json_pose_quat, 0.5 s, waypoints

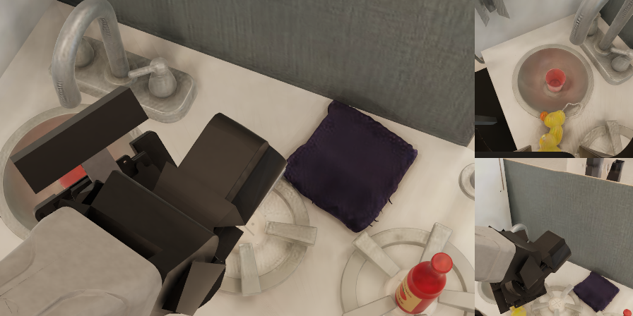R 168 41 62, 32 57 -76, 88 -48 2, 59. Camera 20 -119 655, 40 17 -90, 40 -92 0
{"arm": {"position": [0.168, 0.041, 0.062], "rotation": [0.172, -0.804, -0.481, -0.304], "gripper": 0.059}}

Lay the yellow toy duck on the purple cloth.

{"arm": {"position": [0.175, 0.054, 0.034], "rotation": [0.166, -0.815, -0.468, -0.300], "gripper": 0.058}}
